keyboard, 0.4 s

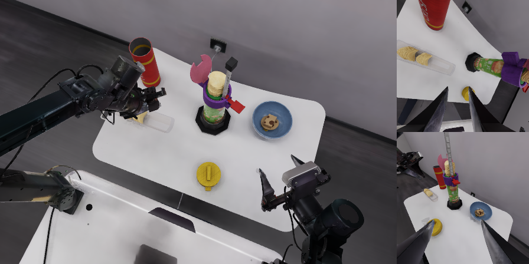R 196 670 122, -37 34 86, 92 0 39, 87. L -128 707 299, 39 89 26, 90 -43 12, 37. Camera 912, 0 95 30, 100 0 0

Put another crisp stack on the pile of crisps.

L> a26 f28 w7 k2 e9 j7 x1
